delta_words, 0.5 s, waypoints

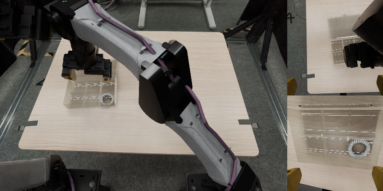R -181 446 338, -17 98 3, 98 17 8, 86. L -272 251 309, 2 88 47, 100 -1 -3, 94. Camera 574, -1 86 52, 100 1 0

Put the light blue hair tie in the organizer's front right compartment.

R right 5 down 2 near 6 tipnear 1 tipright 2 open 8 L right 0
